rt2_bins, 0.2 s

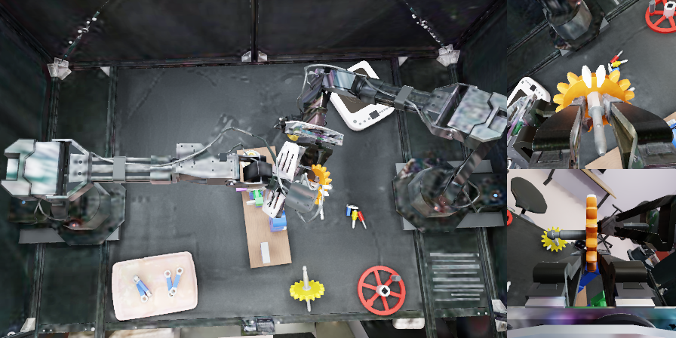R 23 -109 231, -96 18 -19, 3 80 61, 10. L -7 -107 262, -4 -79 -61, -85 34 -39, 15. Camera -158 24 1053, 23 -1 -97, -4 -100 0

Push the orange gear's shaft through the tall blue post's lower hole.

0 128 128 128 128 128 128 255 127 128 128 128 128 128 255
